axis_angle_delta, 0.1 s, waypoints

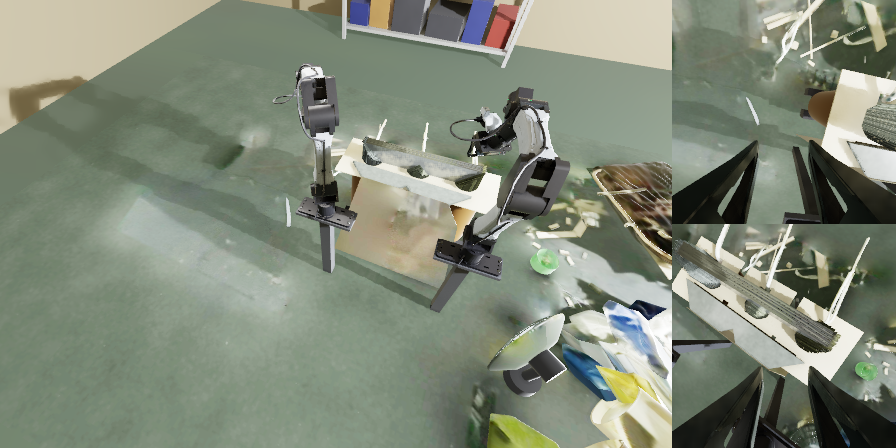R 265 -173 203, 34 32 -89, 55 -83 -9, 47. L 303 411 122, 27 2 -96, 19 -98 3, 54. Camera -631 -46 877, 55 23 -81, 38 -93 0

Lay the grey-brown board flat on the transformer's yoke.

right position: -0.7 3.6 -1.4; rotation: 0.27 -0.15 0.95 9.9; gripper: 4.7
left position: 0.2 2.5 -3.9; rotation: -0.50 -0.87 0.00 0.6; gripper: 5.4
